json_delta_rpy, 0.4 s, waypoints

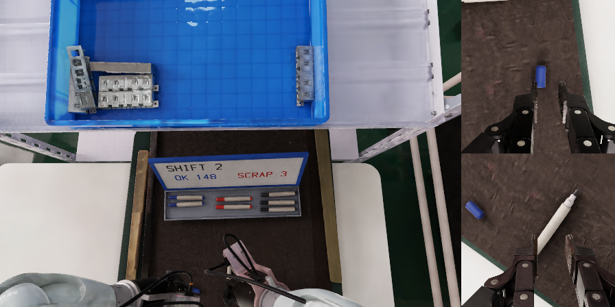R 301 46 92, -3 34 -94, 51 -80 -31, 23. L 258 160 88, -14 -34 -93, -99 10 11, 18. Camera 452 25 871, 22 6 -97, 5 -100 -5

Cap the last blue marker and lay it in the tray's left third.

{"right": {"position": {"x": -4.1, "y": 3.9, "z": -14.1}, "rotation": {"roll": -2.0, "pitch": 7.3, "yaw": -24.4}, "grip": 0.25}, "left": {"position": {"x": -3.1, "y": -4.0, "z": -14.9}, "rotation": {"roll": 0.3, "pitch": -1.8, "yaw": -2.7}}}
